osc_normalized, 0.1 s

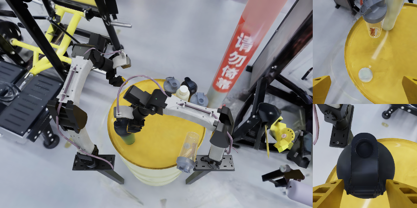R 131 110 227, -7 56 -83, 99 12 -1, 53. L 364 138 293, 18 -64 -74, -98 -13 -13, 93. Camera -199 -17 986, 49 0 -87, 0 -100 0

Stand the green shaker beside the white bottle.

[0.001, -0.001, 0.004, 0.000, 0.000, 0.000, -0.12, 0.000, 0.000, 0.000, 0.000, 0.000, 0.000, -1.00]
